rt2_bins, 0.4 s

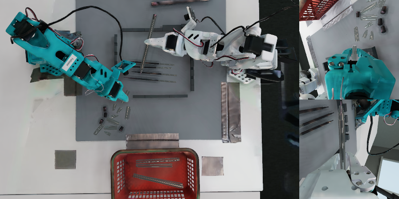R 36 5 62, 14 90 -41, 6 41 91, 9. L -111 54 51, -35 -53 -77, 23 75 -62, 8. Camera -117 -19 865, 1 2 -100, 5 -100 -2

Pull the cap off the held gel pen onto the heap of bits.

0 128 128 128 128 128 128 255 105 162 124 169 125 107 255
